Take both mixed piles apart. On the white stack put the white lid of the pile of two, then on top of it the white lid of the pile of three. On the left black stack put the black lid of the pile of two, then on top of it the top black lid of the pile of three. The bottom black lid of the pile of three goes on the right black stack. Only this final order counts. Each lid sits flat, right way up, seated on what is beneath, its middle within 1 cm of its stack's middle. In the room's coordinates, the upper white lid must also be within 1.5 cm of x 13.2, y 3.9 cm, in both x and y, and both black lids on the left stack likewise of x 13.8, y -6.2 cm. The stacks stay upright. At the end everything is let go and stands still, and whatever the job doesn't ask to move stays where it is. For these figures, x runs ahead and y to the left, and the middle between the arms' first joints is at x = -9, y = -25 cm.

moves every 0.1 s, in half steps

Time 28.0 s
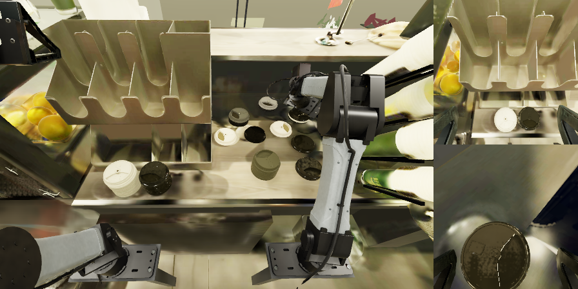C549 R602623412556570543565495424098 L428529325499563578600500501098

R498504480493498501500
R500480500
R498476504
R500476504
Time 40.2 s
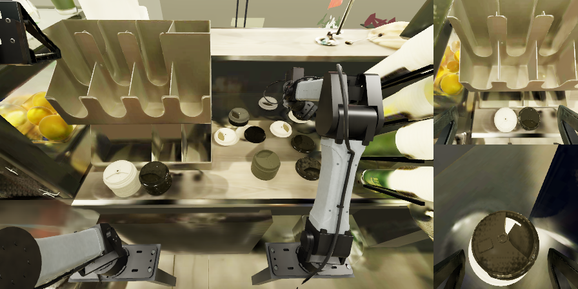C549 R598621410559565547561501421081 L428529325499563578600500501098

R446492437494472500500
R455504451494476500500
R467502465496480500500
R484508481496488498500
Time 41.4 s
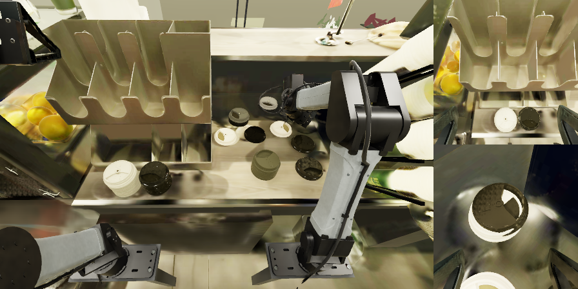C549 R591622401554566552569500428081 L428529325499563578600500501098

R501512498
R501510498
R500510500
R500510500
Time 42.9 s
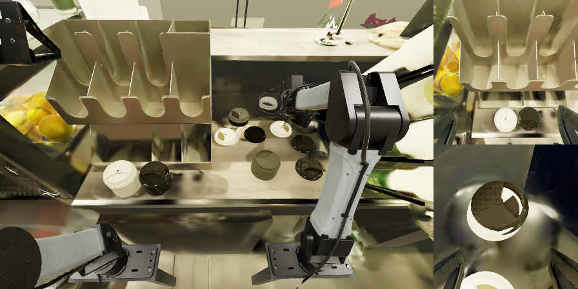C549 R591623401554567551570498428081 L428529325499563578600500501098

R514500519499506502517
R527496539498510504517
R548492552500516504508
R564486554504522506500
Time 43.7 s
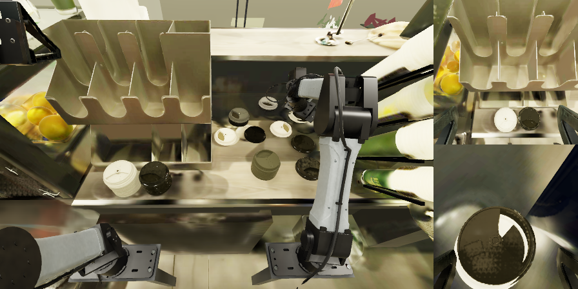C549 R602627413557573538561494421098 L428529325499563578600500501098

R531482545510520506500
R512482539509518504500
R504490521508514501500
R507496505508510501500
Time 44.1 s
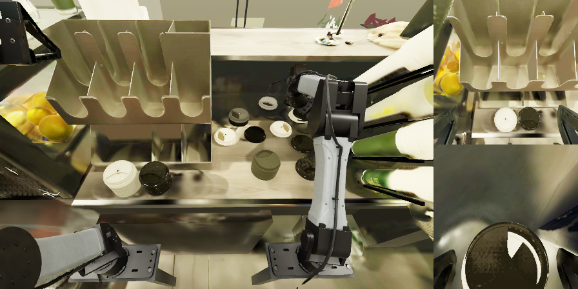C549 R605627417558574535556496417098 L428529325499563578600500501098

R505496498506508500500
R503496497504506500500
R505494498504506500500
R505492498504506500500
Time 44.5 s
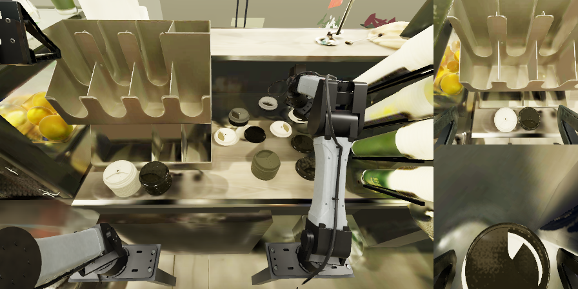C549 R605628418558574535555497416098 L428529325499563578600500501098

R503494497
R503494497
R503494497
R503494497
R503494497
R503494497
R503494497
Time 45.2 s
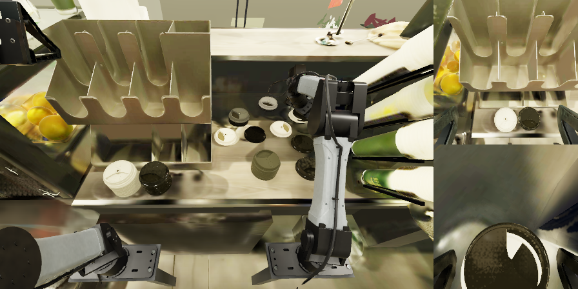C549 R605628417558574535554497416098 L428529325499563578600500501098

R503492499
R503492499
R503490499
R503492499
R498498499
R493506497504504502500
R493512497504506502500
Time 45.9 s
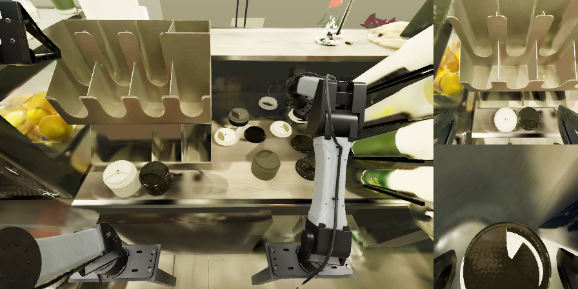C549 R604629417558574535553497416098 L428529325499563578600500501098

R493514495
R497510497
R499512493
R500508496
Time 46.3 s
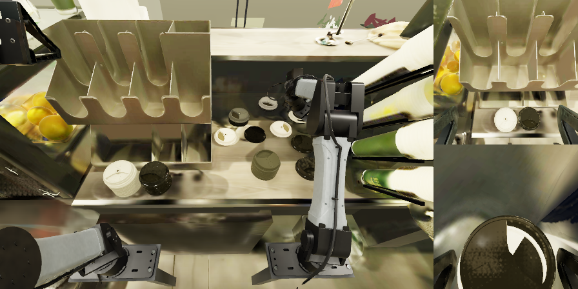C549 R604631417558574534553498415098 L428529325499563578600500501098

R500504496
hold
hold
R500496500
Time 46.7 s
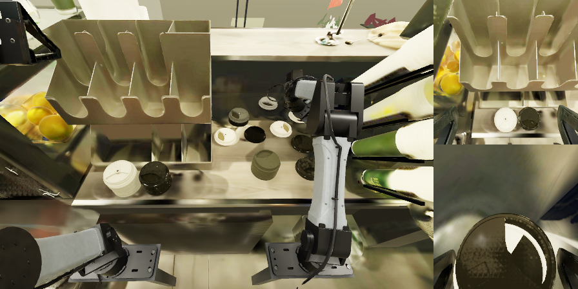C549 R604632416558574534552498415098 L428529325499563578600500501098

R500494500
R500494500
R500496500
R500496500
R500496500
R500494500
R500496500
R500496500
R500496500
R500496500
R500496500500500500495
R500496500500500500495
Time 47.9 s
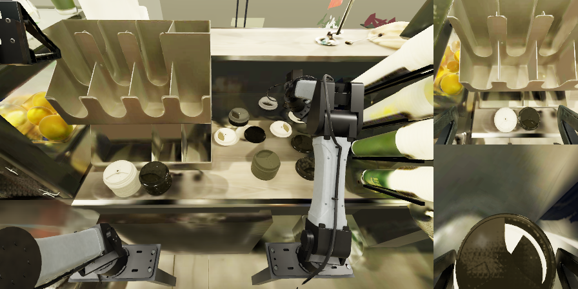C549 R604632416559573534552498415095 L428529325499563578600500501098

R500496500500500500494
R500496500500500500494
R500496500500500500494
R500494500500500500494
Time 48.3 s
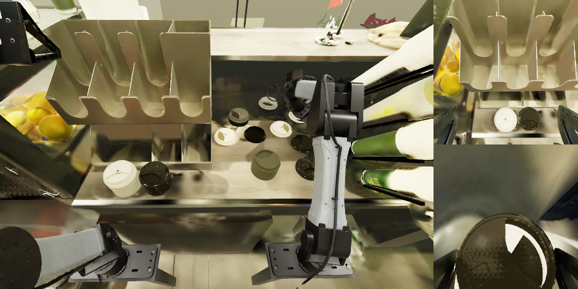C549 R604632416559573534552498415091 L428529325499563578600500501098

R500496500500500500495
R500496500500500500495
R500496500500500500507
R500496500
R500496500
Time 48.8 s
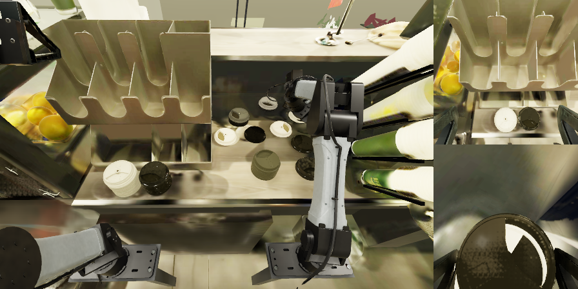C549 R604632416559573534552498415091 L428529325499563578600500501098

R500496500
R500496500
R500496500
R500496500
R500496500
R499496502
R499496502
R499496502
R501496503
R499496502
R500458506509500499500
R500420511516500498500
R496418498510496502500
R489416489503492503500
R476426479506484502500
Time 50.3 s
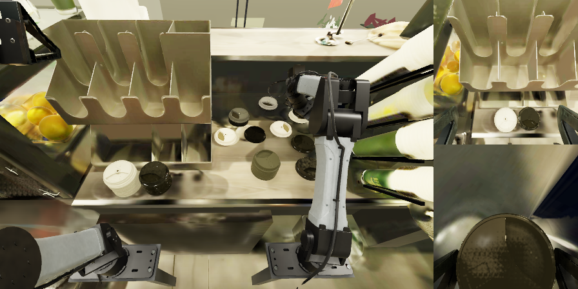C549 R603626414558574534552498415090 L428529325499563578600500501098

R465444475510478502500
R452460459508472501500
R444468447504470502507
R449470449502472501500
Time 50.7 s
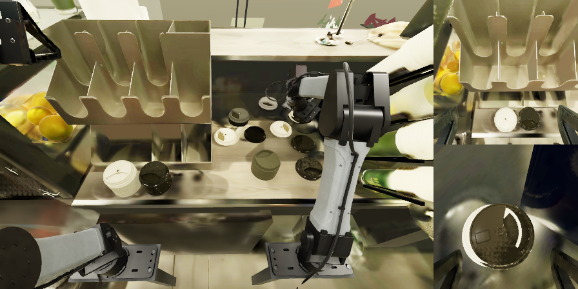C549 R597622406554573542561500421085 L428529325499563578600500501098

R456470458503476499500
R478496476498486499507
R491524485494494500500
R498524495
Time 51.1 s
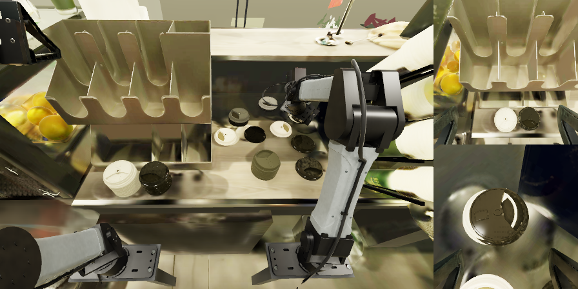C549 R593621402553573544565499424082 L428529325499563578600500501098

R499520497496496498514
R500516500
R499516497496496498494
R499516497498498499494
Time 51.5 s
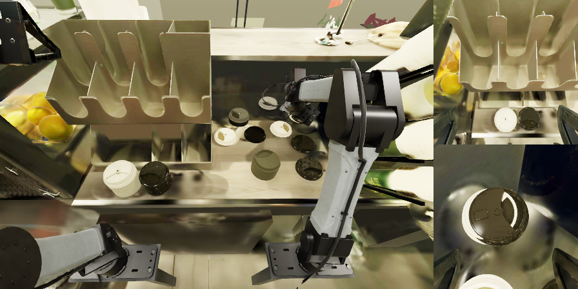C549 R593622401553573544565499424088 L428529325499563578600500501098

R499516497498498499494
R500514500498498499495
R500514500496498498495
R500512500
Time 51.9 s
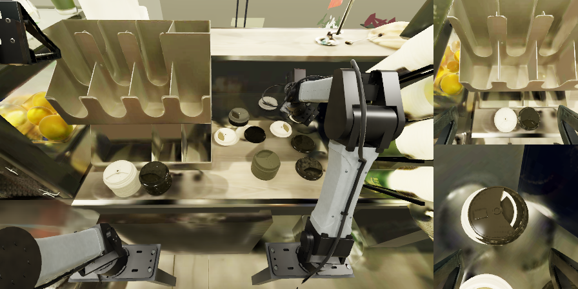C549 R593622401553573544565499424082 L428529325499563578600500501098

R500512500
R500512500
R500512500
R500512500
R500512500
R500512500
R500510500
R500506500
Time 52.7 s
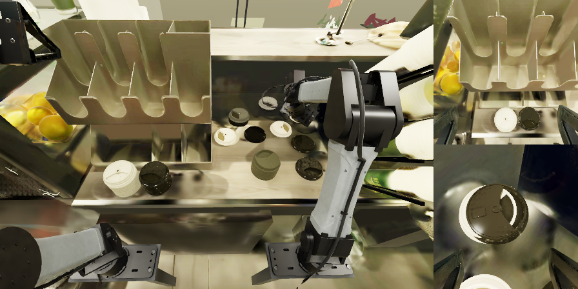C549 R593623401553573543565498424082 L428529325499563578600500501098

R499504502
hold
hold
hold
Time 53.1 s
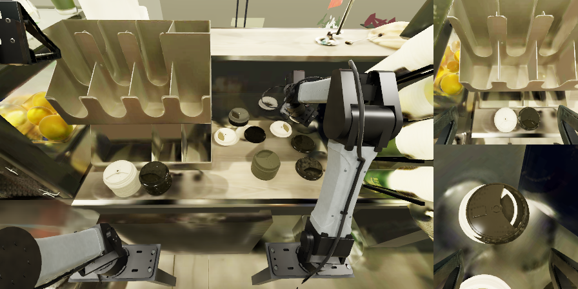C549 R593623401553573543566497425082 L428529325499563578600500501098

hold
hold
R510490517504500502516
R522480535506500502516
R537482547505498504508
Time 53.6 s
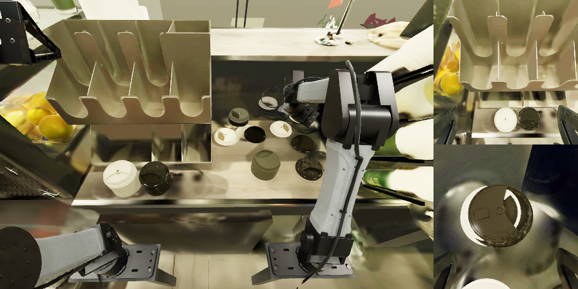C549 R593624404553573544566497425097 L428529325499563578600500501098

R545486549504496506500
R554492542501496507500
R551496538499498508500
R542492541500496506500
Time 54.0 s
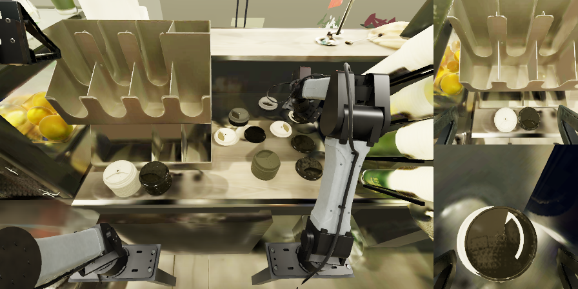C549 R601625410551574543566497425098 L428529325499563578600500501098

R536486545504498506500
R522484541505500504500
R509484536506502502500
R504500517503502503500
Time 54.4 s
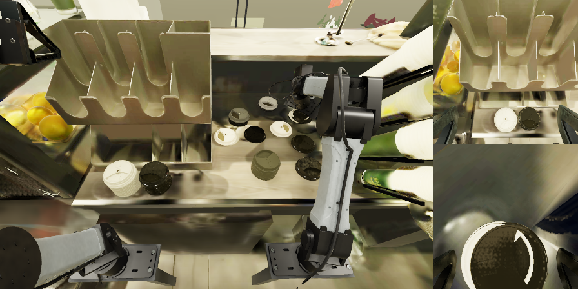C549 R603626415551575543567497425098 L428529325499563578600500501098

R502514501498502504500
R503510497
R505506498
R505502498
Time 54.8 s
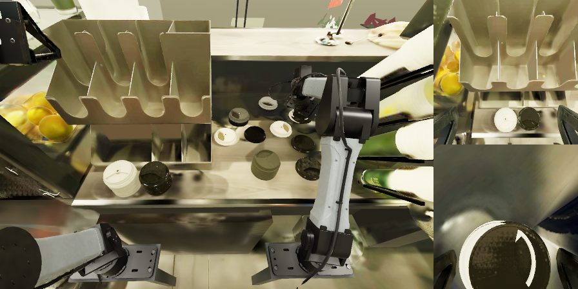C549 R603627415551575542567497426098 L428529325499563578600500501098

R505500498
R505500498
hold
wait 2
R503506499503504503500
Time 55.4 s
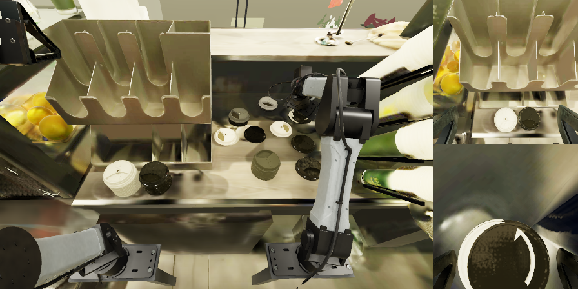C549 R603627415551576541566496425098 L428529325499563578600500501098

R505510498506506502500
R505518493506506502500
R505524489501506503500
R503522486
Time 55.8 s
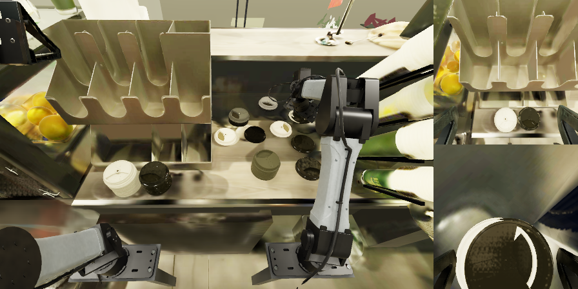C549 R603629414551575542565499424098 L428529325499563578600500501098

R504516491
R504516491
R505514493
R505510493
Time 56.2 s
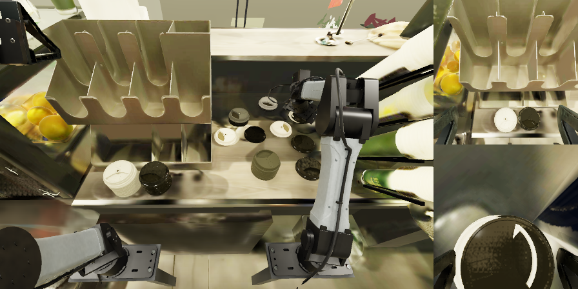C549 R603630414551575542564499423098 L428529325499563578600500501098

R505508493
R505508493
R504506495
R504506495
R504506495
R504506495
R504506495
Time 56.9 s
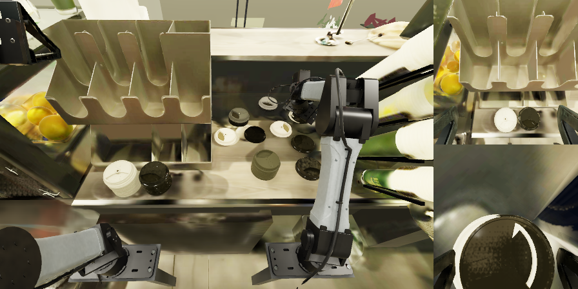C549 R603631414551576542564499423098 L428529325499563578600500501098

R504506495
R506504496
R505500498
R505500498
R505500498
R505500498
R505500498
R505498498
R504498500
R504498500
R504498500
R504498500
R504498500501502498494
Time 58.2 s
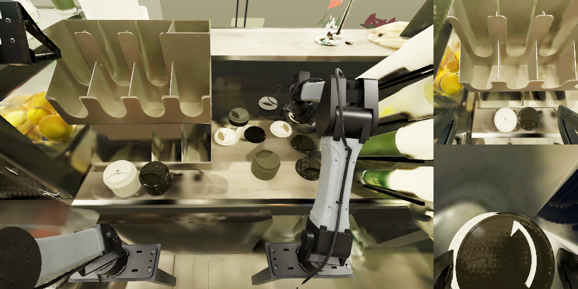C549 R603632413551576541564499423096 L428529325499563578600500501098

R504498500501502498494
R504498500500502500488
R505498498500500500490
R504498500500500500492
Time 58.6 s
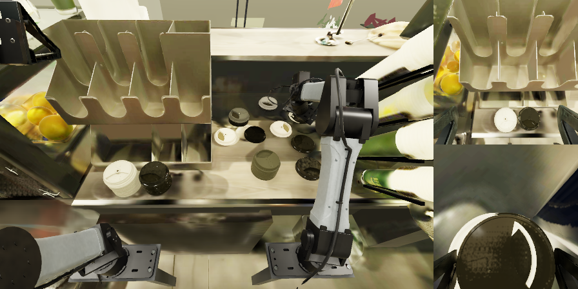C549 R603632413551576541564499423091 L428529325499563578600500501098

R503498499500500500494
R503498499500500500494
R503498499500500500504
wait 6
R501476503505500498500
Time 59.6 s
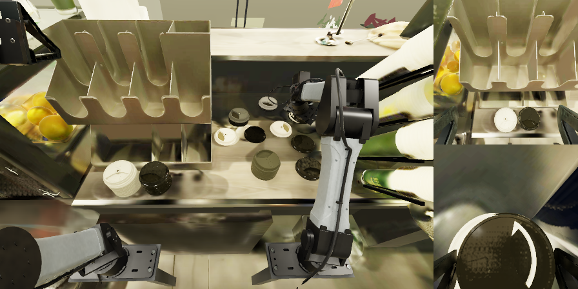C549 R603632413551575541564499423091 L428529325499563578600500501098

R500454504510500497500
R500446504510500497500
R500440504510500497500
R501434507512500498500
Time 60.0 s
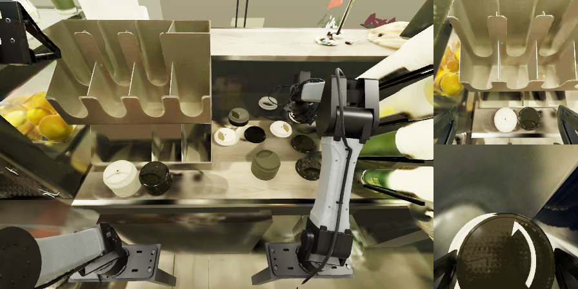C549 R604631413551575542564500423091 L428529325499563578600500501098

R501430507512500496500
R500432506512500498500
R500438506512500498500
R498472504504500500500
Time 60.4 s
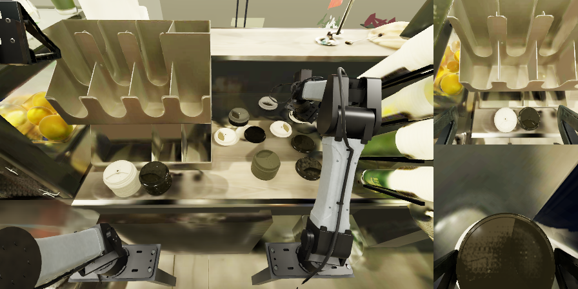C549 R604629414551575543564501423091 L428529325499563578600500501098

R498506499498500499500
R498504499
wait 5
R499474497
R498448495502500496500
R495442502507498499500
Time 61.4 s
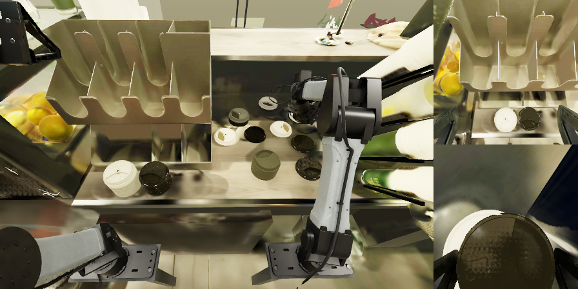C549 R604631411551577539563497423091 L428529325499563578600500501098

R489436511513496499500
R485434509515494500500
R483432506515494500500
R476436501513490499500
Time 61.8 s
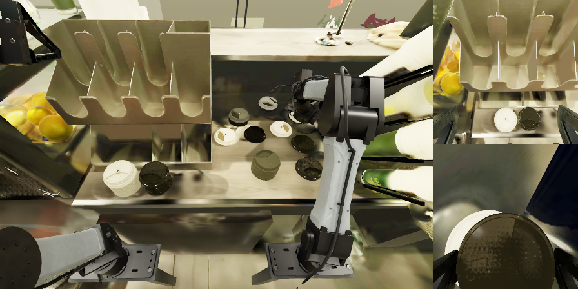C549 R603629410551576540563498423091 L428529325499563578600500501098

R474442496512488498500
R470444490509486499500
R464444487509486499500
R458444487511484500500
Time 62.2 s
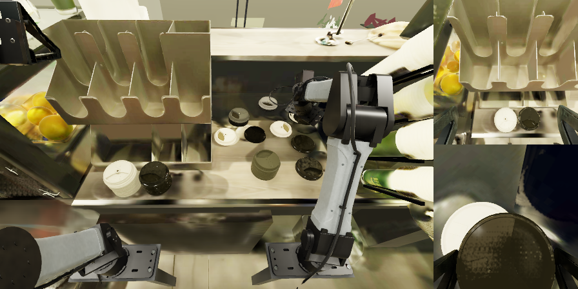C549 R602627406551576541565498424091 L428529325499563578600500501098

R454442486510484502500
R453444483508482501500
R455442484511482500500
R456446486511482500500
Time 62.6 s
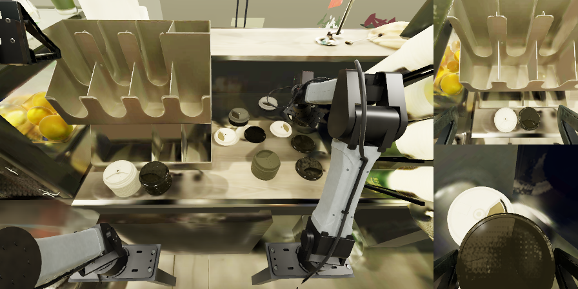C549 R598625401548576544569498427091 L428529325499563578600500501098

R457448489511484500500
R469476496504490500500
R481504499500496500500
R486502503
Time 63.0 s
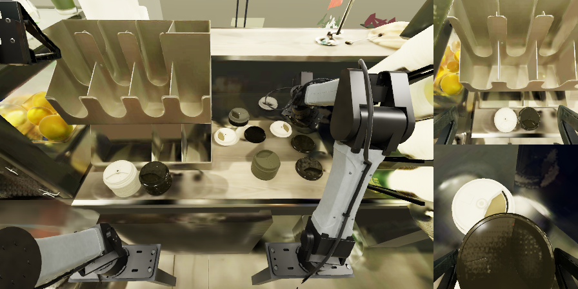C549 R595625399547576545570498429091 L428529325499563578600500501098

R487500505
R486498507
R487498505
R487498505
R487498505
R486496507
R486496507
R489496506
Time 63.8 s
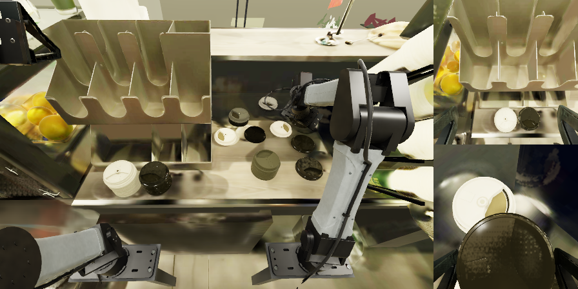C549 R595625399547576545571498429091 L428529325499563578600500501098

R491496505
R491496505
R491498505
R494498504
